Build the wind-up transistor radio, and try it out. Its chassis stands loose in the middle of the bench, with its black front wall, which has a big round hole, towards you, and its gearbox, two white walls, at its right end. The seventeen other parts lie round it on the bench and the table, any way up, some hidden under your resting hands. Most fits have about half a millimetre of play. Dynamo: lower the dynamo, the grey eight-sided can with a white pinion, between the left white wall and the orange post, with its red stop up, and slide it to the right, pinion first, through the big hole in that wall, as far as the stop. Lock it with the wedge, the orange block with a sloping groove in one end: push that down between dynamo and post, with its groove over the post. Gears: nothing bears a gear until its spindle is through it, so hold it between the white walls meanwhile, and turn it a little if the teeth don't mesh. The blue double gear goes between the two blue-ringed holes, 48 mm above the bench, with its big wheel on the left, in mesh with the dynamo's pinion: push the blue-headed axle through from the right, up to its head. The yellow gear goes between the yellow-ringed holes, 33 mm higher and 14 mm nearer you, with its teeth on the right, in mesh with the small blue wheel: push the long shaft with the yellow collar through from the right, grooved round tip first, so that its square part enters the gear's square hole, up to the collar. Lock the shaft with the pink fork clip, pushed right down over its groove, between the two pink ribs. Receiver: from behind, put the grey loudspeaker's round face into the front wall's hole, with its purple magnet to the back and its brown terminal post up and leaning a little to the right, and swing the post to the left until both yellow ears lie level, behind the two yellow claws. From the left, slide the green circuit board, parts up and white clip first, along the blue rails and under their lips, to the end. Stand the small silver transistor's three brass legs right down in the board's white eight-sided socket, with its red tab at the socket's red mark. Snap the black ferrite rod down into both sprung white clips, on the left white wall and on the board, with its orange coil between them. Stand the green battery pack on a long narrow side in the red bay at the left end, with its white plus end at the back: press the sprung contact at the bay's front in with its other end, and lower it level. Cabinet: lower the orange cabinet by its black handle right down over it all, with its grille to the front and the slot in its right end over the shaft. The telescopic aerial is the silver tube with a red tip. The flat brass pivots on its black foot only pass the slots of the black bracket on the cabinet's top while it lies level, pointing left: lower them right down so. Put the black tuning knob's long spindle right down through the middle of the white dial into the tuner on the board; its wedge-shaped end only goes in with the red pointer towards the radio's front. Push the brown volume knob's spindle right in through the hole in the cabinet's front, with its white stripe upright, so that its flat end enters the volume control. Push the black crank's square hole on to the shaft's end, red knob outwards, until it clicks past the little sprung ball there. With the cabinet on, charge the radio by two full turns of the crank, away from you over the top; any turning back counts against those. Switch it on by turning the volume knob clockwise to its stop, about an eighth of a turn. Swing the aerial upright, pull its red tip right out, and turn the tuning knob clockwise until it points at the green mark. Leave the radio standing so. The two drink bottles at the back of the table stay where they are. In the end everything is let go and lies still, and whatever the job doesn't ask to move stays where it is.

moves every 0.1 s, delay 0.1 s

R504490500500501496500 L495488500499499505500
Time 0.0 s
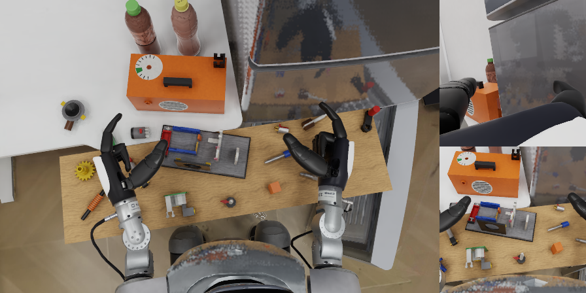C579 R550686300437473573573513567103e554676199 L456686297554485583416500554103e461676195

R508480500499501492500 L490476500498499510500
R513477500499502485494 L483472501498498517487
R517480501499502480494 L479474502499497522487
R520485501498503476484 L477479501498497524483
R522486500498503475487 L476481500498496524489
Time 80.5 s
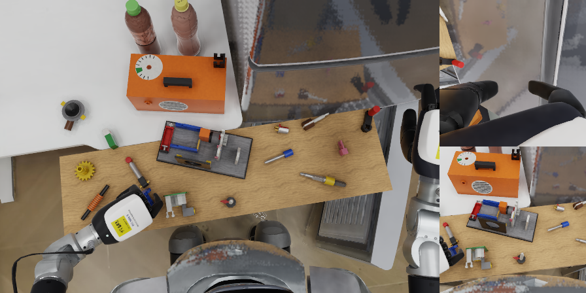C579 R595655302502560580497420560040e582650199 L454720260517591537590470532044e429649201

L498500501
L498500501
hold
hold
hold
hold
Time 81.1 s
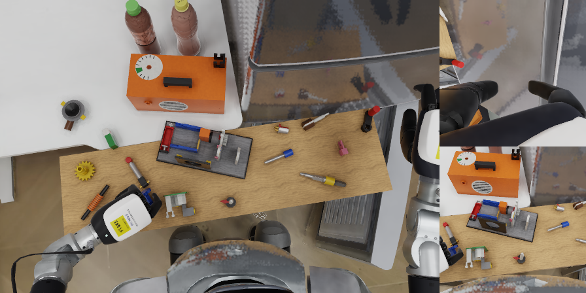C579 R595655302502560580497420560040e582650199 L453720260517591537590470533044e429650202

L501501501500500500486
L501503501500500500486
L501503500500500500493
L500503498
L500502498
L500502498
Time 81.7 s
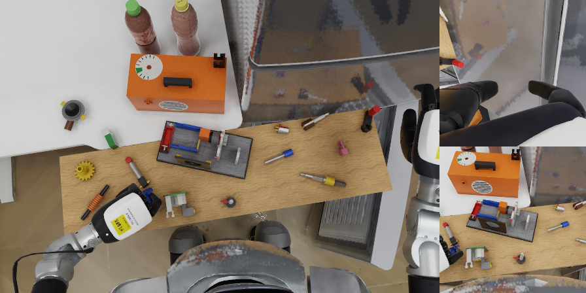C579 R595655302502560580497420560040e582650199 L453720261517591538589469533031e430650202

L500502498
L500501498499500500474
L500501499499500500474
L500500499499500500478
L500500499499500500479
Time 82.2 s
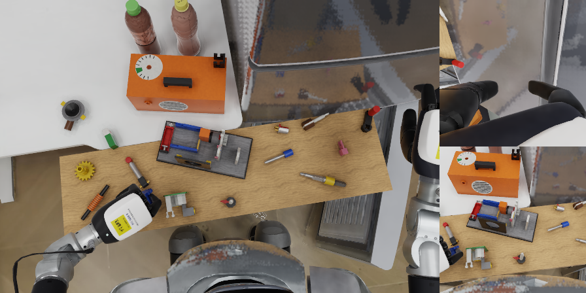C579 R595655302502560580497420560040e582650199 L453721260517591537589470533028e429650202

L500500499500500500479
hold
Le498497503
Le498497503
hold
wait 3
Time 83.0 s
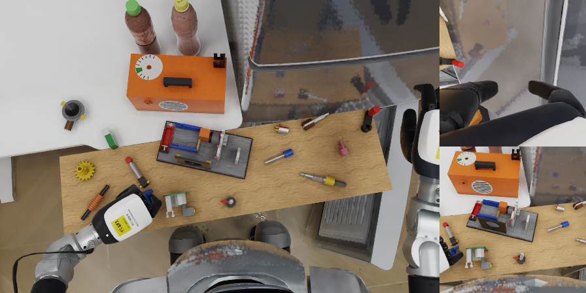C579 R595655302502560580497420560040e582650199 L453721260517591537589470533028e429649202

hold
L500498501
L500495501
L500492501
L500490502
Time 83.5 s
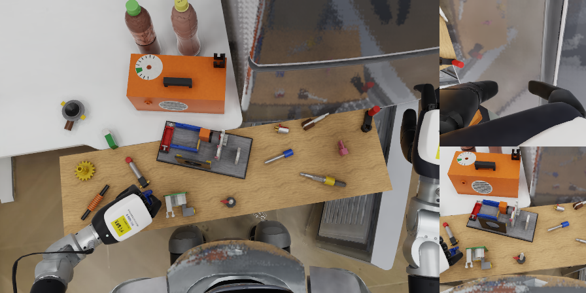C579 R595655302502560580497420560040e582650199 L453720259517592536589471534028e429648202

L501486504e495485504
L501484504e495483504
L502480503
L503478502
L501471507
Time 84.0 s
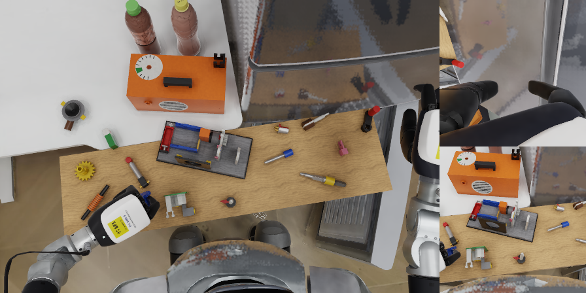C579 R595655302502560580497420560040e582650199 L453715258516592534590471534028e427641203

L501466511504499500490
L497469524508494502490
L494471538512490503490
L493478538512490503490
L490482537511489504490
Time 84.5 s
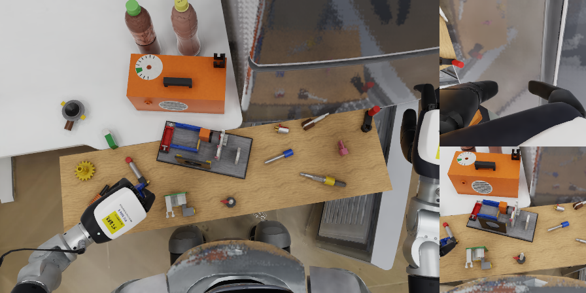C579 R595655302502560580497420560040e582650199 L451705265510590542587472540028e426633203

L488485539511487504490
L490487534510488503490
L490488535510487502490
L489489536509485502490
L491490530508487501490
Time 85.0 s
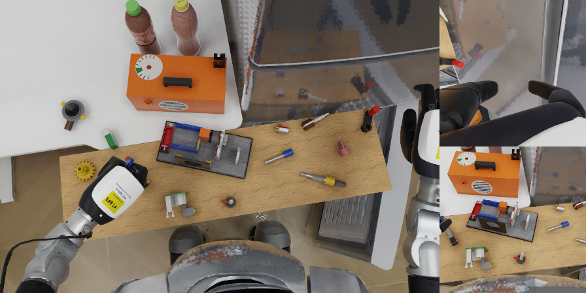C579 R595655302502560580497420560040e582650199 L445701280496585553579471554028e427637203

L492489530507486500490
L491488535508484499490
L494488529507488499490
L495488527506487497490
L496486532507484496490
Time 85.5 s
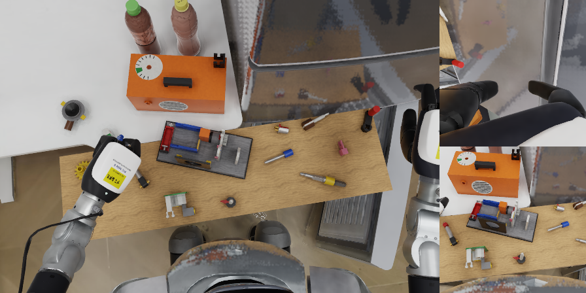C579 R595655302502560580497420560040e582650199 L441699291485581556566466567028e428646204

L499481539508480493490
L501482537506481492490
L508483534503482490490
L513482533502483488490
L522483529500485486490
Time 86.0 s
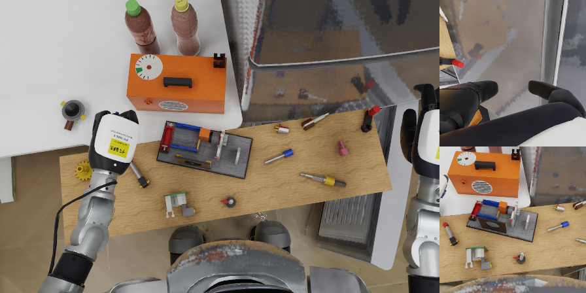C579 R595655302502560580497420560040e582650199 L443696306481582554536455582028e432658211

L527483526499488486490
L532483521498491486490
L535482518497493487490
L538481513496496488490
L540481510496498490490
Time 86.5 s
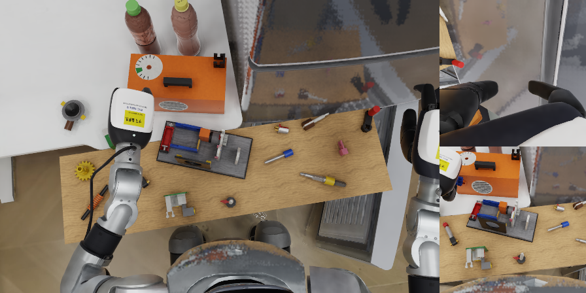C579 R595655302502560580497420560040e582650199 L457694314495590543512458590028e438668222

L527482507499499494490
L527482504499500495490
L530480503499501495490
L533478504500502494490
L533479501499503495490
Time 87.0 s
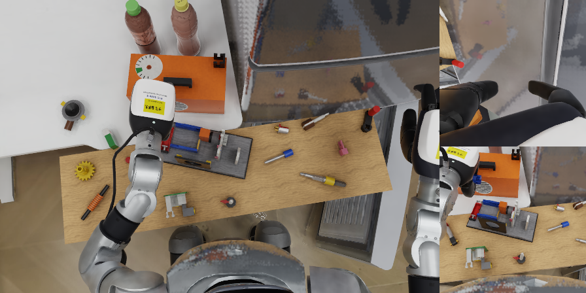C579 R595655302502560580497420560040e582650199 L472693314507595532508468594028e444671231

L534479498498503496490
L539478496497504496490
L538480493496505497490
L537481489496506497490
L536482487496507498490
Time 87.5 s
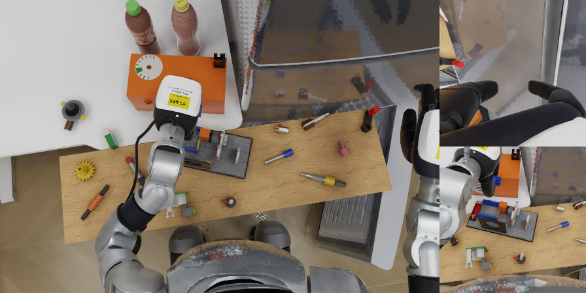C579 R595655302502560580497420560040e582650199 L488691309517597517512481597028e451671239

L526483493499504499490
L523486491499505500490
L525488486498506500490
L530488481496508501490
L524487488499506500490
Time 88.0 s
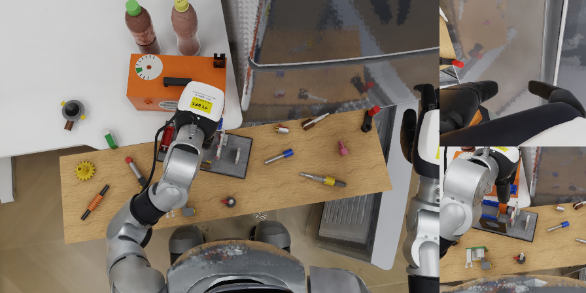C579 R595655302502560580497420560040e582650199 L500691301519598501522494597028e456671244

L519491486499505502490
L517495484499505503490
L518495483499506503490
L515494487500506502490
L511492494502504501490
